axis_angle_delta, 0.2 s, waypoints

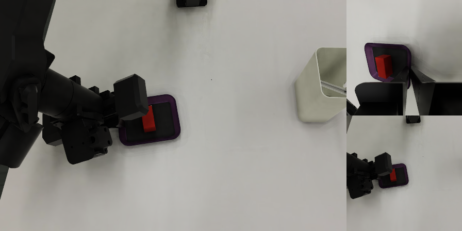R 291 -147 20, -2 41 -91, 10 -91 -41, 2. Camera 479 -47 529, -36 -1 -93, 5 100 -3

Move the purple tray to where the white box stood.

position: 0.0 0.0 -0.2; rotation: 0.61 0.15 0.78 0.4; gripper: 1.7
